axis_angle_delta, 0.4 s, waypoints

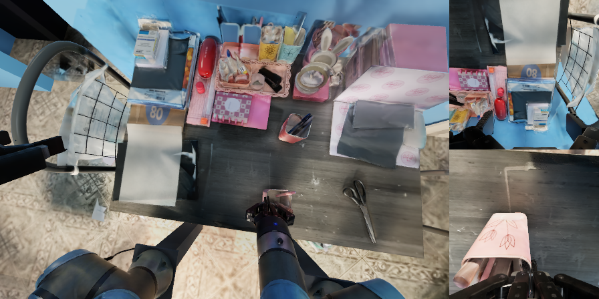R 307 -52 121, 43 1 -90, -6 100 -2, 3. L 380 361 439, 49 0 -87, 0 100 0, 88. Camera 364 45 688, 15 9 -98, 13 -99 -7

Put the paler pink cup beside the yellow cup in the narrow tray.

right position: 12.1 4.5 6.5; rotation: 0.25 -0.55 -0.79 0.7; gripper: 0.0
left gripper: 8.8
